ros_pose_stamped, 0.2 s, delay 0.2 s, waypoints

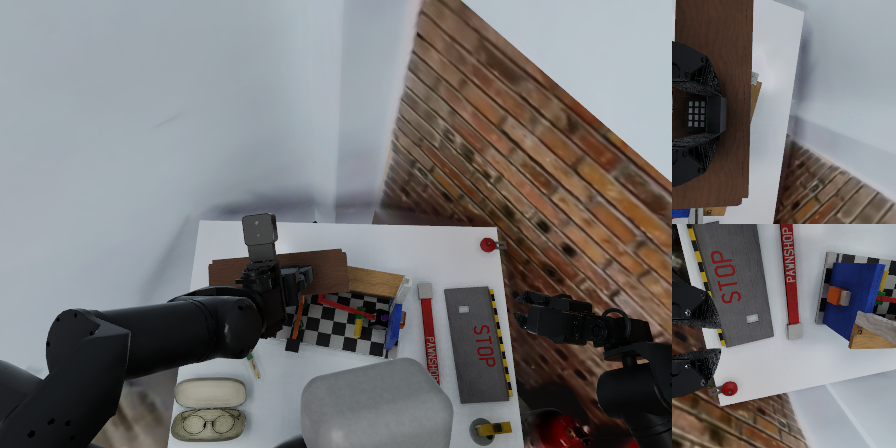R 351 -353 228, 40 30 -86, 91 -14 38, 20. L 387 121 330, 51 -11 -85, 6 -99 16, 36. Camera 75 47 1248, 41 -1 -91, 1 -100 2
right_pose: {position: {x: 0.3512, y: -0.3526, z: 0.2284}, orientation: {x: 0.710, y: 0.655, z: 0.258, w: 0.029}}
right_gripper: {position: 0.0196}
left_pose: {position: {x: 0.3867, y: 0.1209, z: 0.3302}, orientation: {x: 0.961, y: 0.051, z: 0.262, w: 0.070}}
left_gripper: {position: 0.0360}

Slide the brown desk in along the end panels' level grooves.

right_pose: {position: {x: 0.3510, y: -0.3522, z: 0.2292}, orientation: {x: 0.710, y: 0.655, z: 0.258, w: 0.029}}
right_gripper: {position: 0.0201}
left_pose: {position: {x: 0.3377, y: 0.0922, z: 0.2972}, orientation: {x: 0.968, y: 0.045, z: 0.242, w: 0.045}}
left_gripper: {position: 0.0000}
